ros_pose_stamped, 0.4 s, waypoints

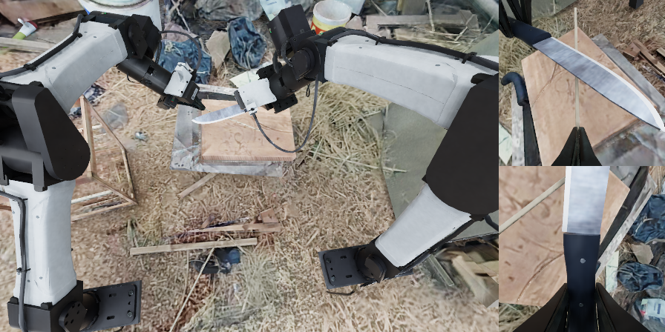R 421 -119 338, 37 31 -88, 81 35 47, 24. L 429 40 323, -20 -72 -67, -82 50 -28, 2. Camera 43 -10 797, 39 -10 -92, -14 -99 5
right_pose: {position: {x: 0.4214, y: -0.1195, z: 0.3380}, orientation: {x: 0.518, y: 0.818, z: 0.237, w: 0.077}}
right_gripper: {position: 0.0245}
left_pose: {position: {x: 0.4292, y: 0.0401, z: 0.3232}, orientation: {x: 0.400, y: -0.821, z: 0.303, w: 0.272}}
left_gripper: {position: 0.0020}

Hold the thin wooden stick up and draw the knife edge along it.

right_pose: {position: {x: 0.4212, y: -0.1194, z: 0.3378}, orientation: {x: 0.518, y: 0.818, z: 0.237, w: 0.077}}
right_gripper: {position: 0.0000}
left_pose: {position: {x: 0.4300, y: 0.0404, z: 0.3136}, orientation: {x: 0.403, y: -0.821, z: 0.297, w: 0.275}}
left_gripper: {position: 0.0000}
